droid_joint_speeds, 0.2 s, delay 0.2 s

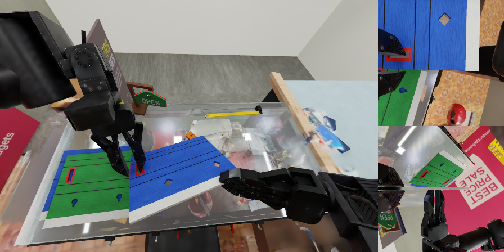R joints -38 -109 78 -151 13 -20 -7, 203 -80 345, 31 89 -34, 56 12 82, 5. L joints -84 55 -91 -112 25 -14 -96, 254 139 293, -57 -13 -81, -29 96 5, 25. Camera 164 26 656, 50 -10 -86, -8 -99 7

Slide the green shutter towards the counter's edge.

[0.00, 0.00, 0.00, 0.00, 0.00, 0.00, 0.00, 1.00, -0.06, 0.03, 0.07, 0.17, 0.09, -0.19, -0.13, 0.66]
